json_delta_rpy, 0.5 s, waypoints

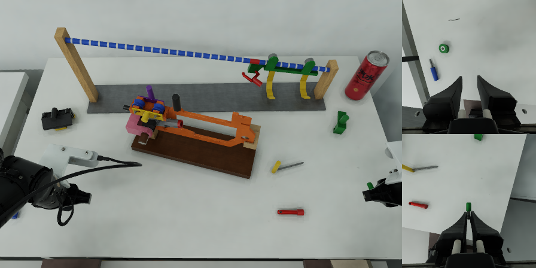R 206 -375 81, 20 8 -98, 17 -98 -4, 6. L 197 310 72, 17 19 -97, -8 -98 -20, 29. Camera -4 -7 705, 50 2 -87, 1 -100 -1

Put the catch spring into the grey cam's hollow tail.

{"right": {"position": {"x": 34.7, "y": 61.7, "z": 98.3}, "rotation": {"roll": -16.3, "pitch": -7.2, "yaw": 21.3}, "grip": 0.00}, "left": {"position": {"x": 0.0, "y": -0.2, "z": 0.0}, "grip": 0.34}}
